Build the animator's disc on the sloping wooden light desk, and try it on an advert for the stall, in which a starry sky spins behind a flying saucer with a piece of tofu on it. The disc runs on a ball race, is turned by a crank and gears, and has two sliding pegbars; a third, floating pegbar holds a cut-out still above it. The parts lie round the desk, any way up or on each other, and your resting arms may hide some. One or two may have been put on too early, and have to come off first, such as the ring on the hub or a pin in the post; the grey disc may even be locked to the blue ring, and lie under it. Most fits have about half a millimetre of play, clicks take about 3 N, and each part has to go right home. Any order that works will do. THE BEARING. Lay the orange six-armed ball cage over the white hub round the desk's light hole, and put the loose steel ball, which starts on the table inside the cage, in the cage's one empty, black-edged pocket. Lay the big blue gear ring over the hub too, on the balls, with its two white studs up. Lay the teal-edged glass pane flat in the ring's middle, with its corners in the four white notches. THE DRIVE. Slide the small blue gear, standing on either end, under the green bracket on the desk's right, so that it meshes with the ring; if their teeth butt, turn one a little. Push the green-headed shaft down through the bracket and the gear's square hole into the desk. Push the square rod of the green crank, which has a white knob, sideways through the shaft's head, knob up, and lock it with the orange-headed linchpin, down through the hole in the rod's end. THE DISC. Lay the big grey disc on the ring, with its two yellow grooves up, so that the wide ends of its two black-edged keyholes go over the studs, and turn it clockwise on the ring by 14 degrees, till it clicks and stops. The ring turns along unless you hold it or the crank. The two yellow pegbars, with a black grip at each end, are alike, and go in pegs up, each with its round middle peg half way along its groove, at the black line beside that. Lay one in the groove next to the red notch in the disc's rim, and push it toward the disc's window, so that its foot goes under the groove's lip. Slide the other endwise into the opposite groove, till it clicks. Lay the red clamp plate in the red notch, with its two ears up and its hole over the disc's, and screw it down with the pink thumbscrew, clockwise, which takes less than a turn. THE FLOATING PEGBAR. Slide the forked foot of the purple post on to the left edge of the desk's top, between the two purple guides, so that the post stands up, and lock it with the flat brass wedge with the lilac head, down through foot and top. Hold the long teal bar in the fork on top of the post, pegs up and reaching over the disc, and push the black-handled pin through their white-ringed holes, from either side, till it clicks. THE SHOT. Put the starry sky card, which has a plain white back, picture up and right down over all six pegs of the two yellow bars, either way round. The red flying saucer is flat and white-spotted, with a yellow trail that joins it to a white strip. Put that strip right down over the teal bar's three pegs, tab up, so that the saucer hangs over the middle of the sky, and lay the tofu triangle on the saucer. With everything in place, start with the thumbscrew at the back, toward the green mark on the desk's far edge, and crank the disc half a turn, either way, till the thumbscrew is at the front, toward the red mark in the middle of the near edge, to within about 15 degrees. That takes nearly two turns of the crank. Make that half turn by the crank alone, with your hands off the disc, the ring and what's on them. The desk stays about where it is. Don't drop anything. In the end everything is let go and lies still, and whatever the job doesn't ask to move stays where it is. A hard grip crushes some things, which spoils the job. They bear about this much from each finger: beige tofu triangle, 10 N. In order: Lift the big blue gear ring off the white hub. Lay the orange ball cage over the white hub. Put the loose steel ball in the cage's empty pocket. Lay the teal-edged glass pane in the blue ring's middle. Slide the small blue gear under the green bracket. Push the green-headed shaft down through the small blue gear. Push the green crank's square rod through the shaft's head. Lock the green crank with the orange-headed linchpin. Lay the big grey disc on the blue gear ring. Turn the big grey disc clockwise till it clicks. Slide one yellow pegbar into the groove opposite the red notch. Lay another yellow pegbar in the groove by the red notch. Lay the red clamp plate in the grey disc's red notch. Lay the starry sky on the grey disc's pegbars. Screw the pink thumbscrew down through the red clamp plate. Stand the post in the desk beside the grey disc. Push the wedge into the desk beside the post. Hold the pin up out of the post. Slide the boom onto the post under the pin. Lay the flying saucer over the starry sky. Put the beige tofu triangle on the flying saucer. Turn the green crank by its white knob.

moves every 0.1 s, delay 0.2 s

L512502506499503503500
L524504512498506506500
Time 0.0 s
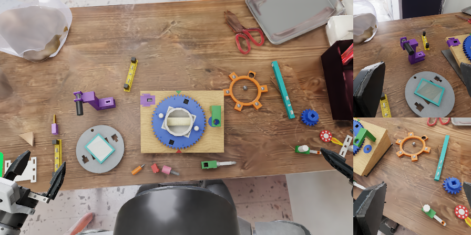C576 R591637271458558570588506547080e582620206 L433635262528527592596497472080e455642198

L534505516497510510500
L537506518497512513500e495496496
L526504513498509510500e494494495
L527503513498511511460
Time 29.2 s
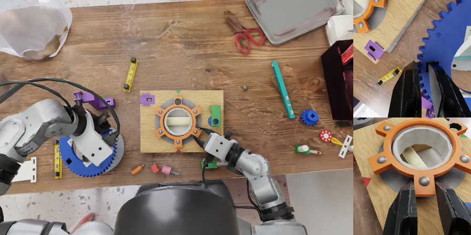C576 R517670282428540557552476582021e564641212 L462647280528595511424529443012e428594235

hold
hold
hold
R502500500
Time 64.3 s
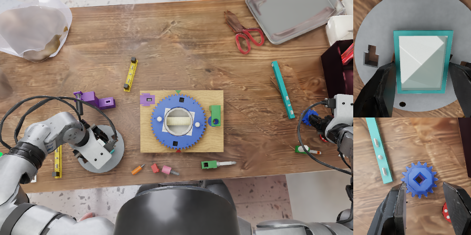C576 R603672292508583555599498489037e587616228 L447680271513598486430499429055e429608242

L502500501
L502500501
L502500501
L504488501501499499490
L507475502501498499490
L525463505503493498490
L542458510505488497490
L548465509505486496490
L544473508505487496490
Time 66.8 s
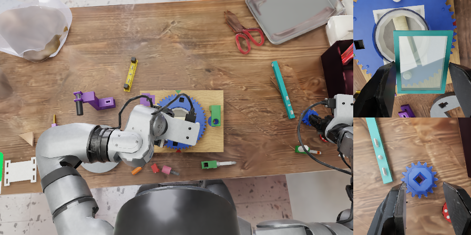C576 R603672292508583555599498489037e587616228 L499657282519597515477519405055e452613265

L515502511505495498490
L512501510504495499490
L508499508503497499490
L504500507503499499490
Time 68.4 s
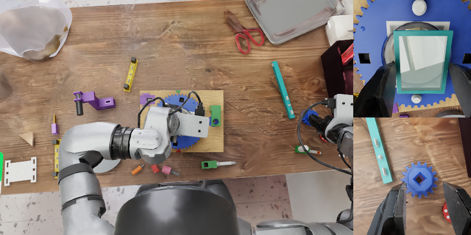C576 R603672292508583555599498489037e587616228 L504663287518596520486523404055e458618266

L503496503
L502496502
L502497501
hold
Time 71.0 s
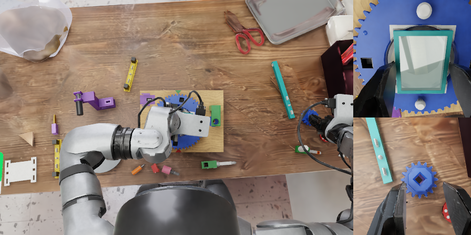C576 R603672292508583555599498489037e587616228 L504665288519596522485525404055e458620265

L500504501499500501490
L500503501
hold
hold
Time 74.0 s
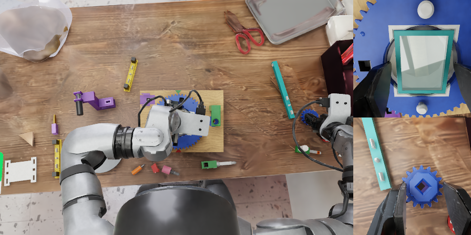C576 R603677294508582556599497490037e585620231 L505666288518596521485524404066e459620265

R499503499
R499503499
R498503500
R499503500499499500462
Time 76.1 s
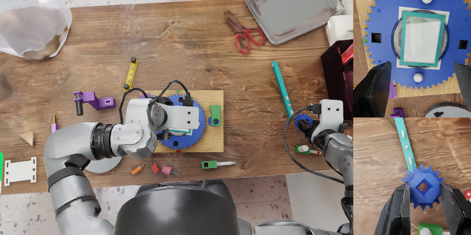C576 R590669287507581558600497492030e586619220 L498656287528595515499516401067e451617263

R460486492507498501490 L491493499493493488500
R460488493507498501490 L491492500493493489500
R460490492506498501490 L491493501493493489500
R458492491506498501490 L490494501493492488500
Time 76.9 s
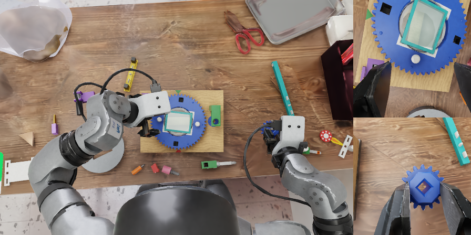C576 R564663280506573569600498494030e578628210 L490654288548587510522499402067e441623253

R458499491505497500490 L489494502495491489500
R456500492505497500490 L488494502496491489500
R456500493504497501490 L488495501496491489500
R455502495504497501490 L486495502496489488500
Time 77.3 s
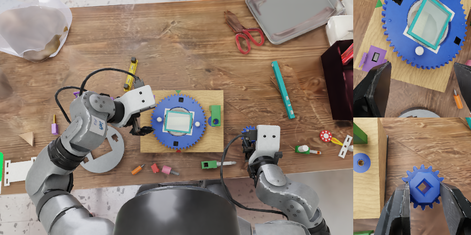C576 R550663277505569572600498496030e571635209 L485654288557581512534490407067e439626248

R454505497503497501490 L484494503497488488500
R463504499503498500490e485511509 L487494502498490490500
R472505502e492508511 L485494503499489490500
R477507504 L482495504499486488500
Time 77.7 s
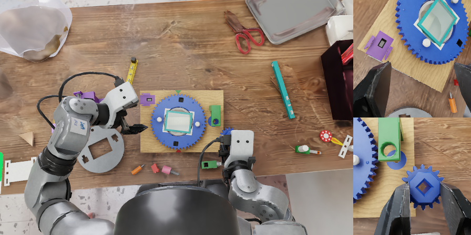C576 R536664277504566575600497497030e563641211 L480653289565574518546481413067e437629242

R483505503500499503490 L478496505499483487500
R489502500 L477494506501483488500
R492498499 L474494507502482489500
R492498499 L472495507503482490500
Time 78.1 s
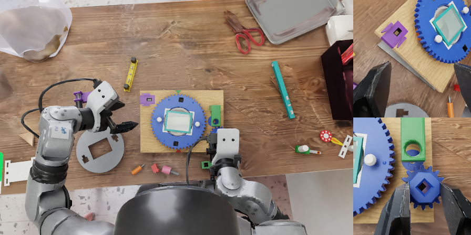C576 R533667278505566575600496496030e561643214 L472654291568566531560472425067e437632236

R492498499501498502490 L472495506504483491500
R492498499501498502490e505499504 L475495505505486493500
R494498499e506499504 L484495504504491496500
R496499499 L488496503503494497500
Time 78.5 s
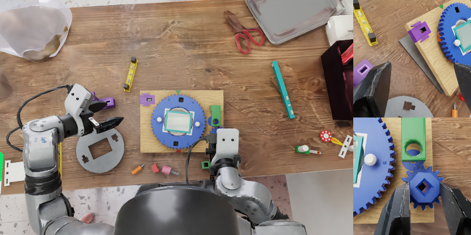C576 R532666278504565576600497498030e561643214 L462653293565558548573468440067e437635231

R496500498 L489498501502496498500
L489499500502496498500
L494498500
L495498500
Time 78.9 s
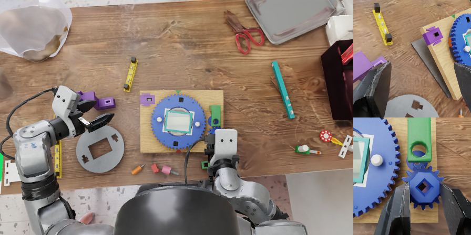C576 R531666278503565576600497498030e562642215 L456653295562555555577468445067e438636229

L496499499501500500500
Re507498505 L496498499
Re508497505 L496497499
L497498498500501499500
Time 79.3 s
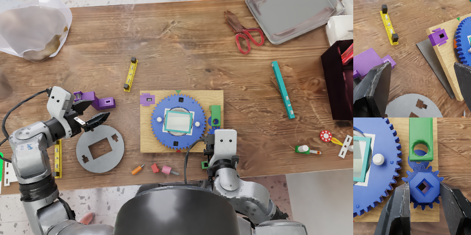C576 R531666278503565576600497498030e563642215 L454653295561554558579468447067e438636229

L496498498
L497498498
L499498498
L501498498
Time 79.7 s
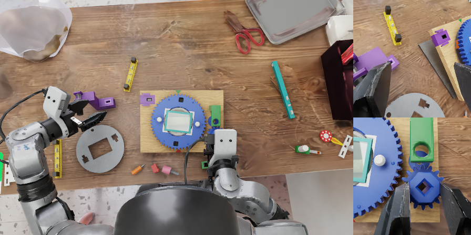C576 R531666278503565576600498498030e564642216 L452653295561554558579467448067e438636229

L502498498
L502498498
L502498498
L502498498
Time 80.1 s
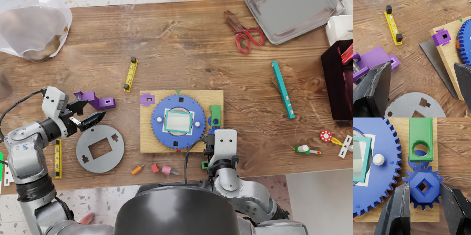C576 R531666278503565576600498498030e564642216 L452653295561554558579467448067e437636228

L502499498
hold
hold
hold
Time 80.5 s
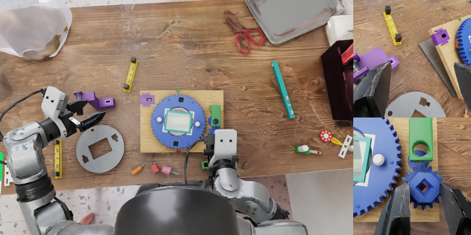C576 R531666278503565576600498498030e564642216 L452652295561554558578468447067e437635228

hold
R499502500
R498504500
R498504501
R498503501
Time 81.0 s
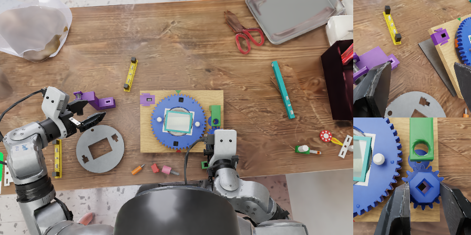C576 R530667278503566575600498498030e564642216 L452652295561554558578468447067e437635228

R499501501
hold
hold
hold
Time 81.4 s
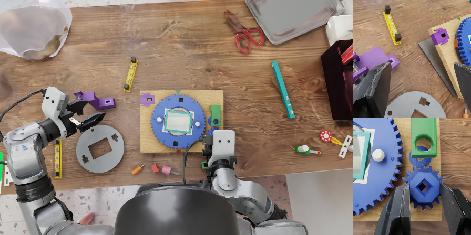C576 R530668278503566575600497498030e564642216 L452652295561554558578468447067e437635228

hold
R499499502
R498499502
R497500501
R497501501
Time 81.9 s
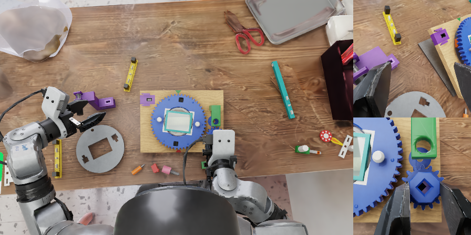C576 R530667278503565576600497498030e563642216 L452652295562554558578468447067e437635228

R497500501
R497500501
R499500502
R501500504
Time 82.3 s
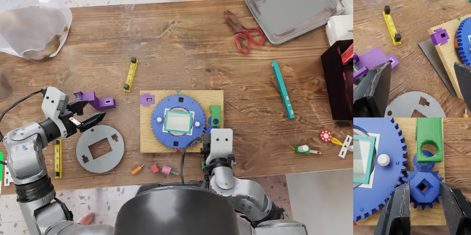C576 R529667279503565576600497498030e562643217 L452652295562554558578468446067e437635228

R502500503
R502500504
R502499505e503500509
R502499504
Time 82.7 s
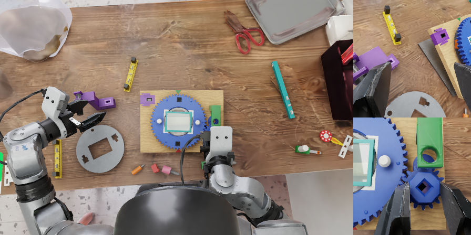C576 R529667280503564576600497498030e562643219 L452652295562554558578468446067e437635228

R502500504
R502499505
R503498505
R502497506
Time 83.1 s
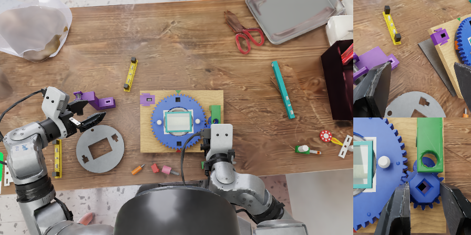C576 R529667282503565576600497499030e563643221 L452652295562554558578468446067e437635228

R502497507
R502497506
R502497506
R502497507
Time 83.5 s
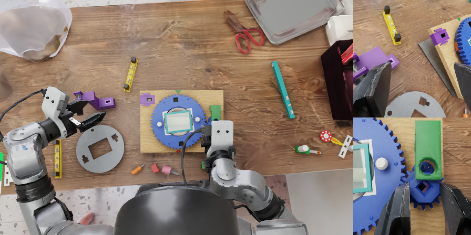C576 R529666283503565576600497499030e563643222 L452652295562554558578468446067e437635228

R502497506
R501497506
R501497507
R501497507
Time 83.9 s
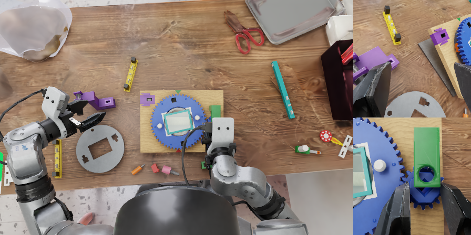C576 R530666285503565576600497499030e563643224 L452652295562554558578468446067e437635228

R500497507
R500497507
R501497505
R500498503
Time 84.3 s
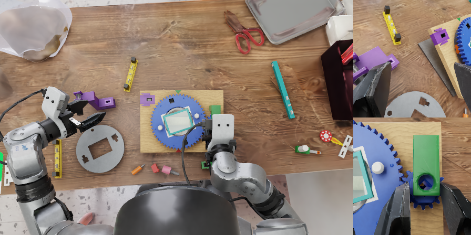C576 R530665287503565576600497499030e562643226 L452652295562554558578468446067e437635228

R500498502
R500498502
R500498502
R500498502
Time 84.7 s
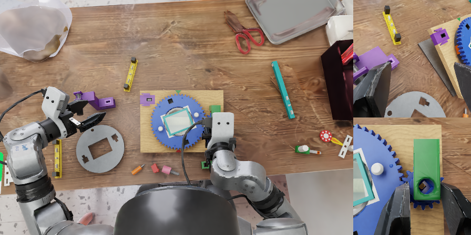C576 R530665287503565576600497498030e562644226 L452652295562554558578468446067e437635228

R500498502
R501499501
hold
hold
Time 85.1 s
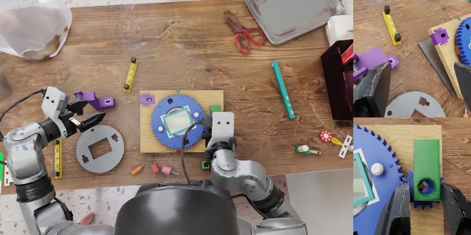C576 R530665288503566575600497499030e562644227 L452652295562554558578468446067e437635228

hold
R501499501500501500514
R500499501499500500509
R500499500499500500507
R498503497
R499503497
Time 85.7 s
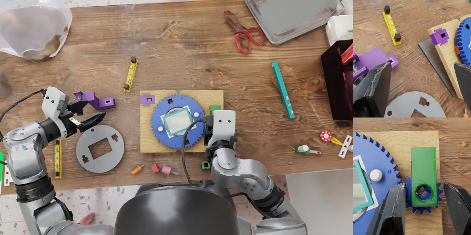C576 R530664289503565576600498498039e562644227 L452652295562554558578468446067e437635228

R500502498
R500502498
hold
hold
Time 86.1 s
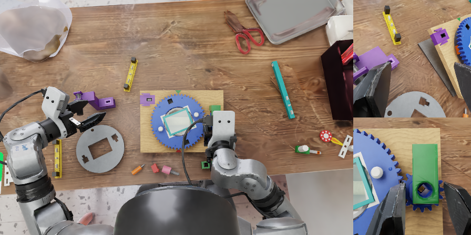C576 R530665288503566575600498498039e562644227 L452652295562554558578468446067e437635228

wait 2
R500489495
R500477490
R498473487502492502500
R497476485503484503500
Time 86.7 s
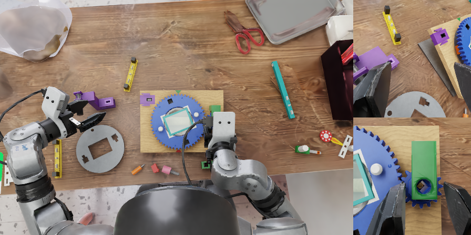C576 R530662286504566575600497498039e564643227 L452652295562554558578468446067e437635228

R497485486503479503500
R494490489503478504500
R496494492502478502500
R497494494503478501500
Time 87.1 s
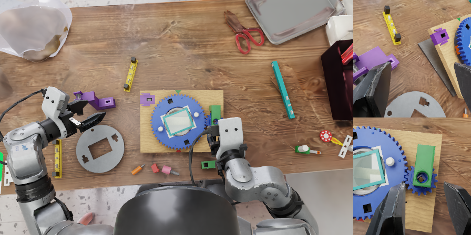C576 R530656281485564575598500520039e571638225 L452652295562554558578468446067e437635228

R499495495503479500500
R498495494504478500500
R496493495505478500500
R496492496505478499500
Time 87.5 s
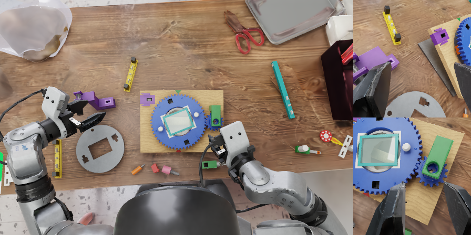C576 R530657277465565567589500546039e579630222 L452652295562554558578468446067e437635228

R496493496504478497500
R498496496503478496500
R500499496502479495500e511475508
R502501497502480493500e510475511
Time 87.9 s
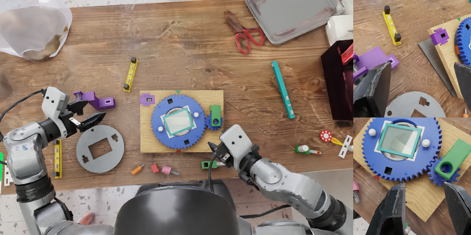C576 R527656274448565556572498569039e585621222 L452652295562554558578468446067e437635228

R501503496501480492500
R501504496500481492500
R502505495499481490500
R503506495499482489500
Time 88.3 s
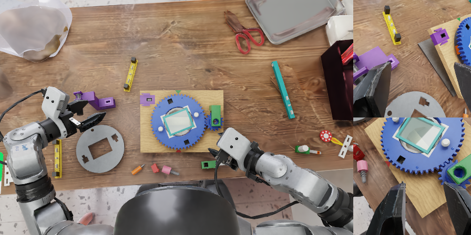C576 R527656272441569542552493585039e588614227 L452652295562554558578468446067e437635228

R504508494499483486500
R505510493498483485500
R505510492497484483500
R506512491496485482500
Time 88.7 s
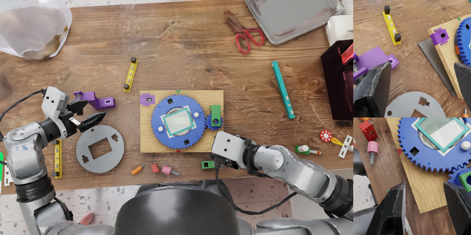C576 R526657270442577527529488595039e587611235 L452652295562554558578468446067e437635228

R506513490496487481500
R507514490496489480500
R508515491496491479500
R509516491495493477500e472509540
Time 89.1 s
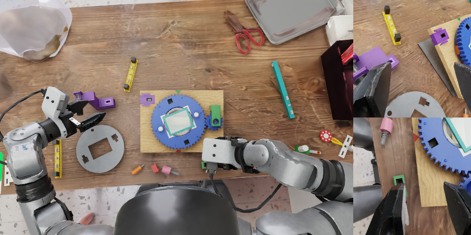C576 R526660266455588514506487599039e582612247 L452652295562554558578468446067e437635228

R509517489495494477500e468499542
R511518489494496476500
R511519487493499478500
R509518487493501481500
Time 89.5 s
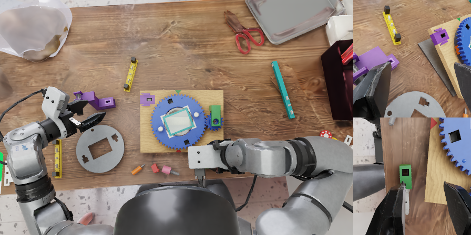C576 R526665264477597509492489599039e572614260 L452652295562554558578468446067e437635228

R507517491495503485500
R505515496497503490500
R502512499499503493500e489492508
R501509503500503496500e493489507
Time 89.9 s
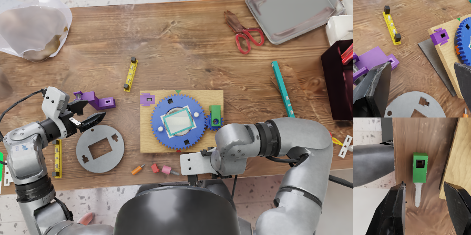C576 R528671260496600502490497599039e563613268 L452652295562554558578468446067e437635228

R500508503500503498500
R499508503
R498507506
R498506506e498493503
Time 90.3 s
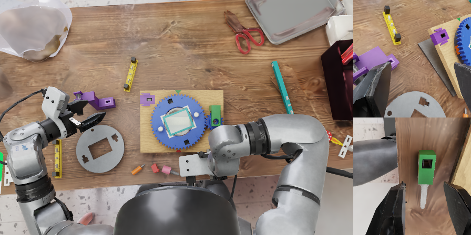C576 R529674259500600501491499600039e560612269 L452652295562554558578468446067e437635228

R498506507e497490504
R499505506
R499503505
R498500507
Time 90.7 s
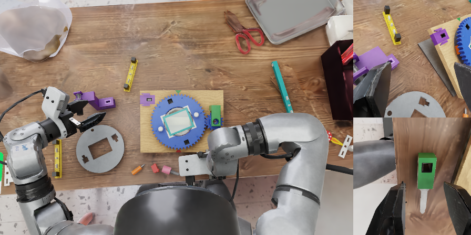C576 R529676259500600501491499600039e560611270 L452652295562554558578468446067e437635228

R498499506
R498499507
R498499507
R498499506
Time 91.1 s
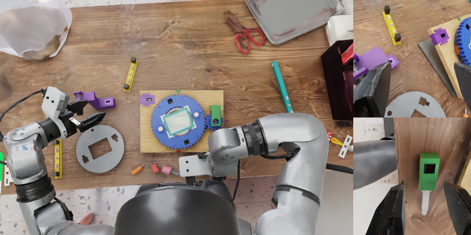C576 R529676259500600501491499600039e560611270 L452652295562554558578468446067e437635228

R499499505
R499499503
R499499502
hold
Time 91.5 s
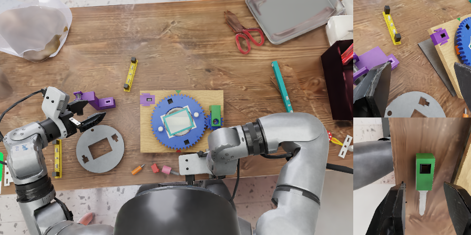C576 R529676260500600503492497600039e560611270 L452652295562554558578468446067e437635228

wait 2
R500506500
R499510500
R500513499
R501511498
